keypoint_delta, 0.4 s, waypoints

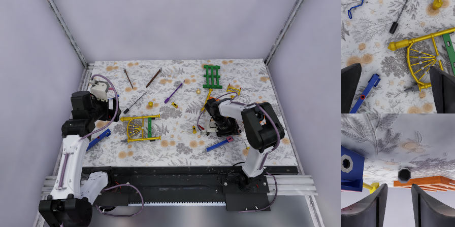R 318 920 438, 46 89 -1, -2 2 100, 31. L -279 734 459, 19 56 80, 97 -1 -23, 85. Camera 949, -2 86 51, 100 2 0

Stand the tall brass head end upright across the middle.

R499485503496504499496501508 L500500500
